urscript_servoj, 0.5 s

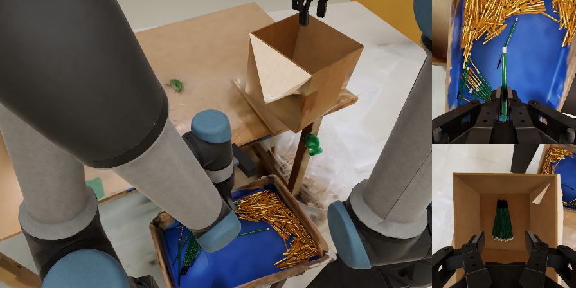R joints -185 -82 89 -87 -96 151, 512 -240 532, -19 -9 -98, -43 90 0, 54. L joints -248 -75 149 -164 -100 2, 206 53 213, -15 -6 -99, -93 -34 17, 6. Camera -146 147 969, 59 -13 -80, -22 -98 0
servoj([-3.2202, -1.4225, 1.5527, -1.5180, -1.6770, 2.6275]) # right
rq_move(93) # right
servoj([-4.3227, -1.3153, 2.6054, -2.8598, -1.7368, 0.0378]) # left
rq_move(238) # left

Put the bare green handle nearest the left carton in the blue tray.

rq_move(92) # right
servoj([-4.3959, -0.6796, 2.6123, -3.5092, -1.8133, -0.0381]) # left
rq_move(254) # left
